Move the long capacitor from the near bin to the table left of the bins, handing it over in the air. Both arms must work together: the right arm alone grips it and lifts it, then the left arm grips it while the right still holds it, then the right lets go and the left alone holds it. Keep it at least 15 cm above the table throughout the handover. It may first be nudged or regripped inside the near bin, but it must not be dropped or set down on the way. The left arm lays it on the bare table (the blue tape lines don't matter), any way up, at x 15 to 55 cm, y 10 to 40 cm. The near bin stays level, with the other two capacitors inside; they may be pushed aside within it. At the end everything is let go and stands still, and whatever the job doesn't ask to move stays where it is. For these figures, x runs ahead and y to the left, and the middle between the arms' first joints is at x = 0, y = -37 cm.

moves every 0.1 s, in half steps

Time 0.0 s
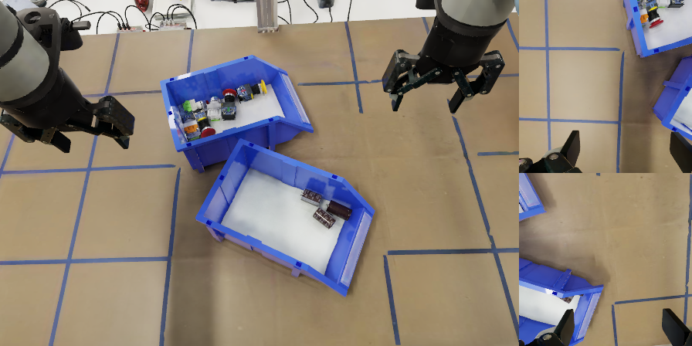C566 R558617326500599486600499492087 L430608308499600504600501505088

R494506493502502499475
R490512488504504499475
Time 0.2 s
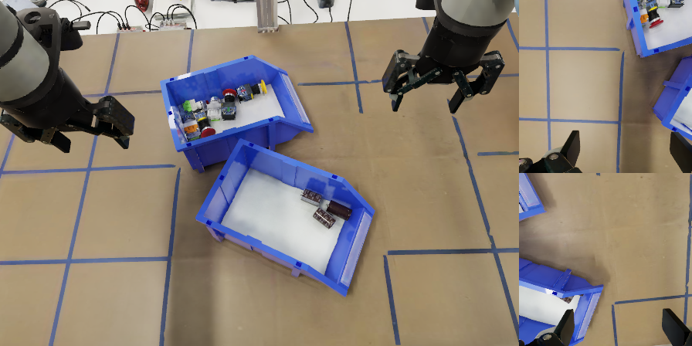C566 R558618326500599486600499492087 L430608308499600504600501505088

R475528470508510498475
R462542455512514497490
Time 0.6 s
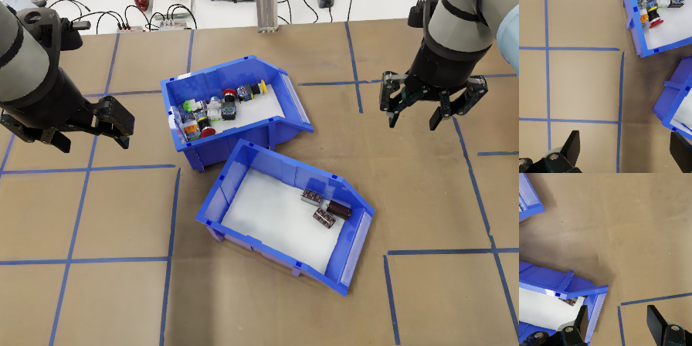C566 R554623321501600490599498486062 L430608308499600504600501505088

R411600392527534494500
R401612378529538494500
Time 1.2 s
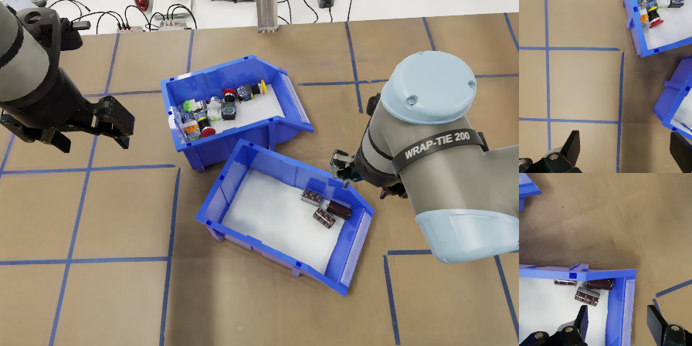C566 R537644300505600508593498464062 L430608308499600504600501505088

R441638425529518492500
R455632444525512493500
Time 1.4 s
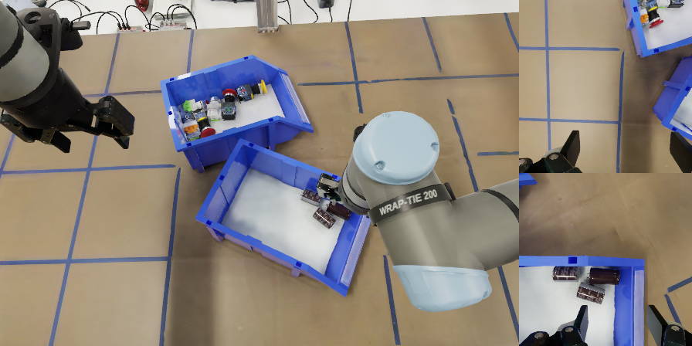C566 R533653296507599514591499459062 L430608308499600504600501505088

R470606461519506495500
R480584474515504496500
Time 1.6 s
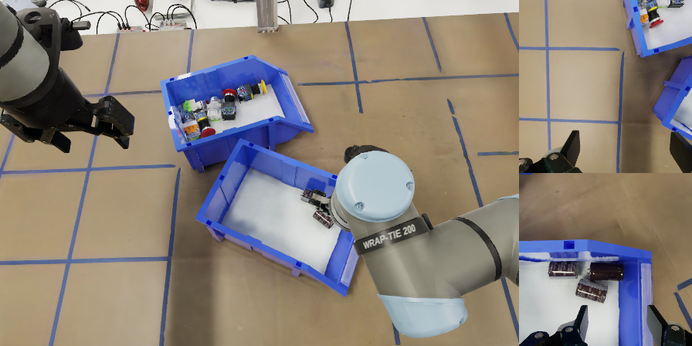C566 R531660293509598519591500458062 L430608308499600504600501505088

R489554484510502497500
R493532491506500498500
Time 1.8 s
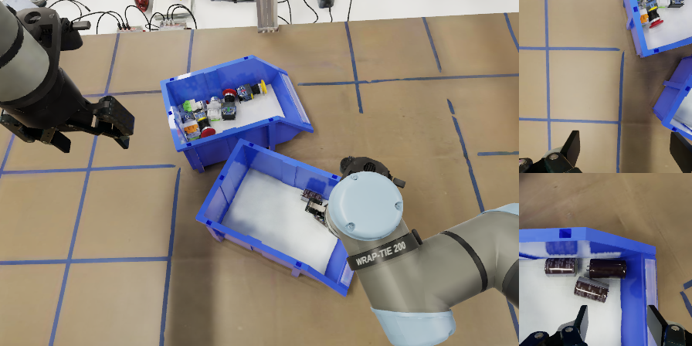C566 R530663292510597521590500457062 L430608308499600504600501505088

R496518495
R499508496
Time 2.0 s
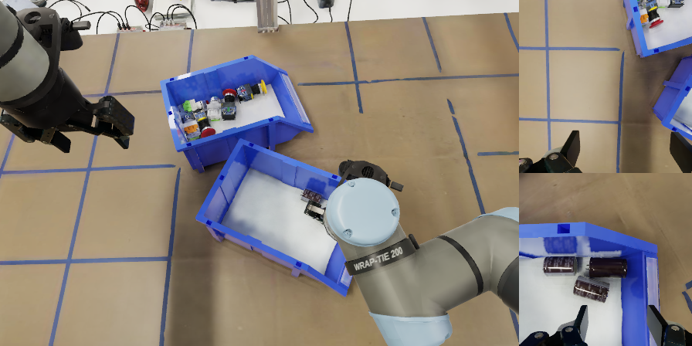C566 R530665292510597522591500457062 L430608308499600504600501505088

R499504498
hold
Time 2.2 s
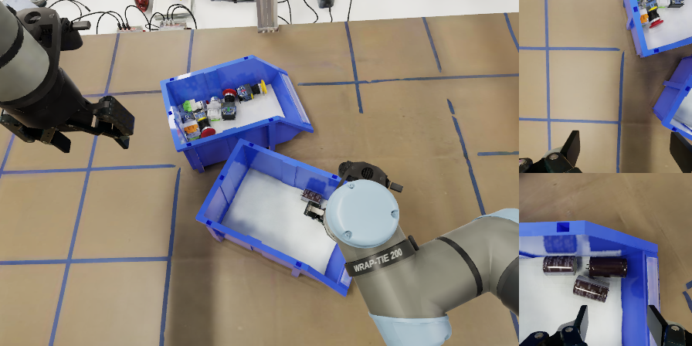C566 R530665292510597522591500458062 L430608308499600504600501505088

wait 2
R503506510500502500500
R505510517
R514522542500506500500
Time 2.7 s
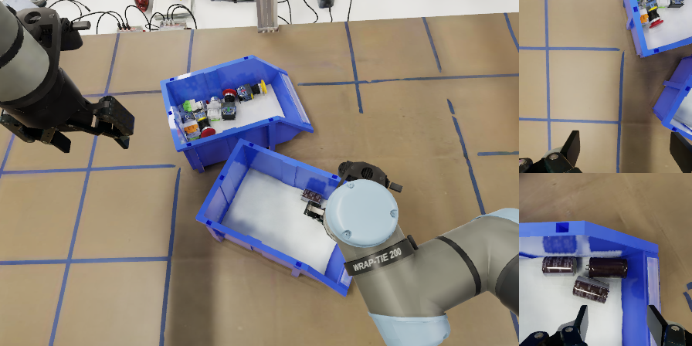C566 R530666292510597522590500457062 L430608308499600504600501505088

R522532562500508500500
R523538568500508500500
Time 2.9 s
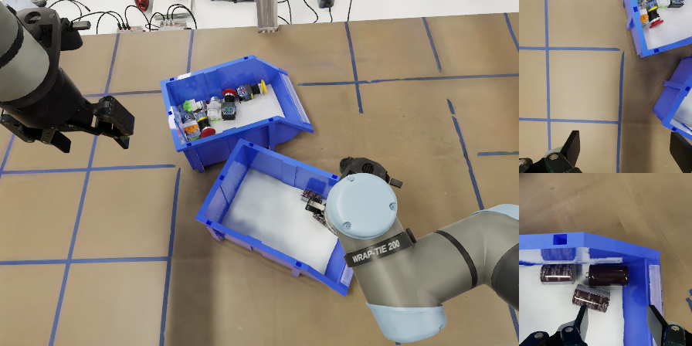C566 R531667295510597521590500456062 L430608308499600504600501505088

R523542568500508500500
R517544553
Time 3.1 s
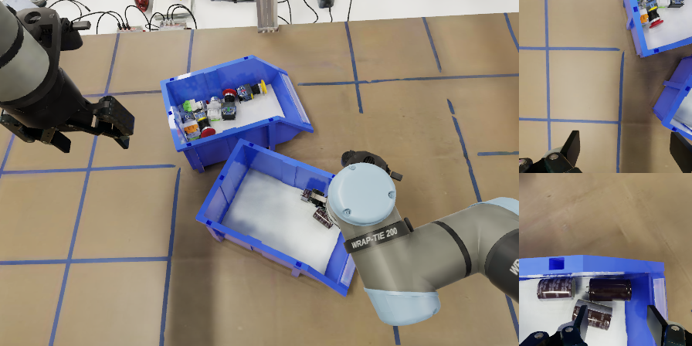C566 R532670299511597521589500454062 L430608308499600504600501505088

R511544540
R502540529
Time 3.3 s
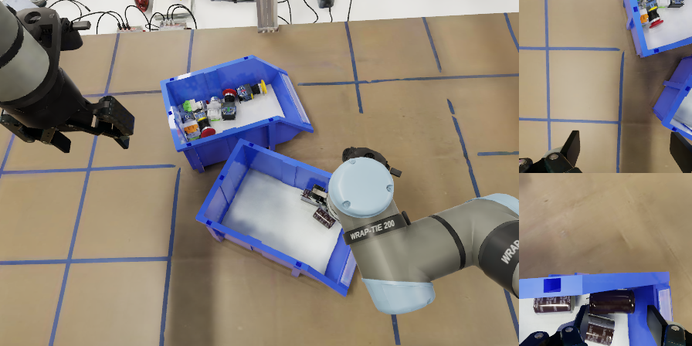C566 R533673302511597521589500454062 L430608308499600504600501505088

R495536520
R490532517
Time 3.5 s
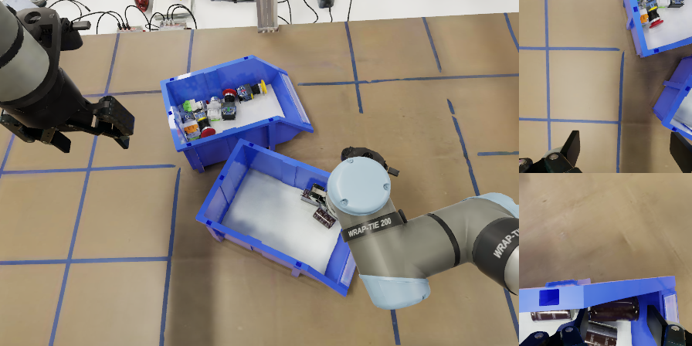C566 R533675303511597521588500453062 L430608308499600504600501505088

R487528514
R485526513
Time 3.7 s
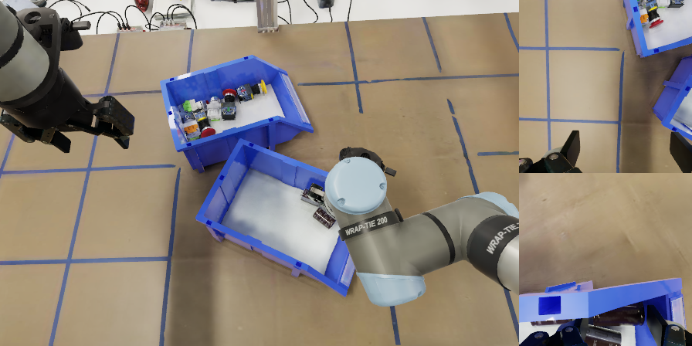C566 R532677304511597521588500453062 L430608308499600504600501505088

R485524513
R488516510
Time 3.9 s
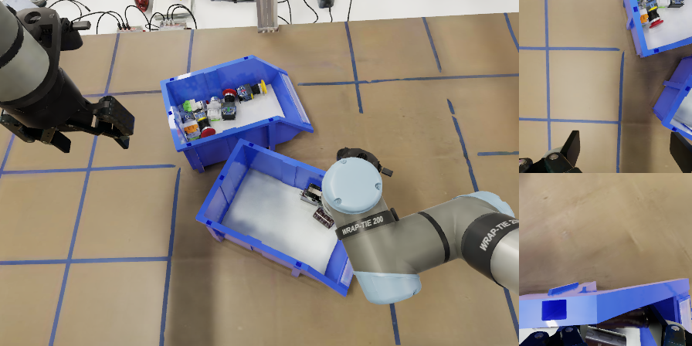C566 R532678305511597521588500453062 L430608308499600504600501505088

R493510506
R495504505500500500460
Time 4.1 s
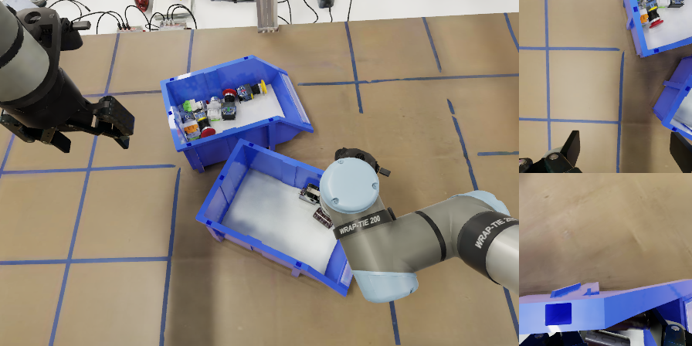C566 R531679305511597521588500453062 L430608308499600504600501505088

R497502503500500500460
R499500502500500500460
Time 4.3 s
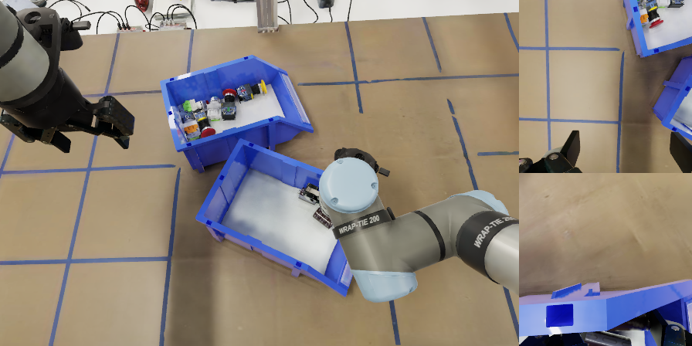C566 R531679305511597521588500453058 L430608308499600504600501505088

hold
R501498502502500499460
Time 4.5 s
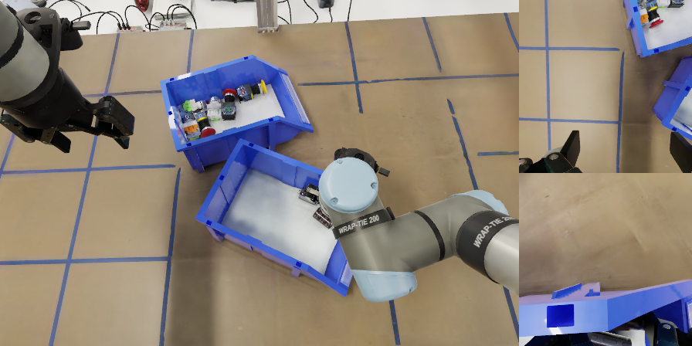C566 R531679305511597521588500453052 L430608308499600504600501505088

R501498502502500499460
R499498502502500499460
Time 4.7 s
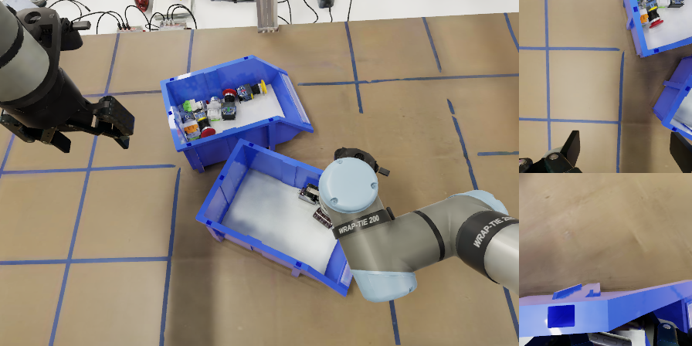C566 R531679305511597521588500453052 L430608308499600504600501505088

R500500500500500500460
hold
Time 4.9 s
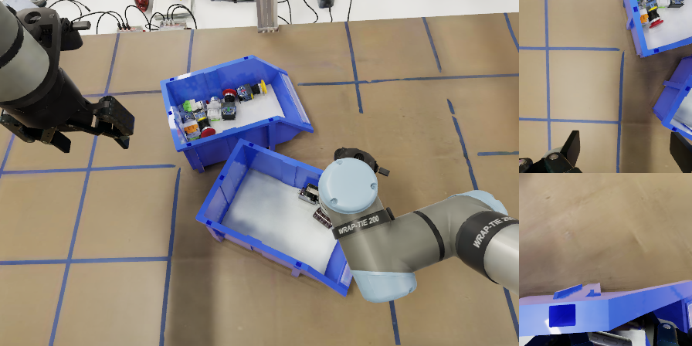C566 R531679305511597522588500453052 L430608308499600504600501505088

R499490498
R499480498
R496456495
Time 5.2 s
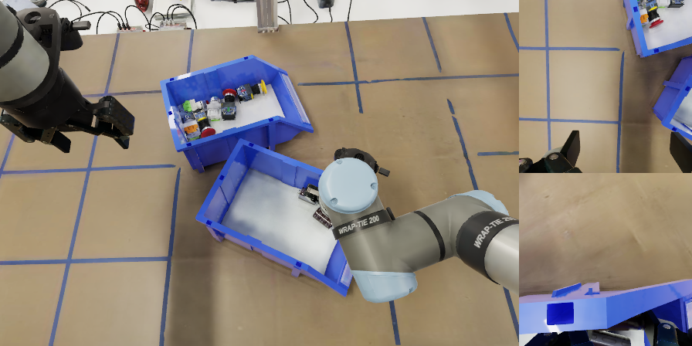C566 R531679305511597521588500453052 L430608308499600504600501505088

R495434495497500503490
R491400490491500505490
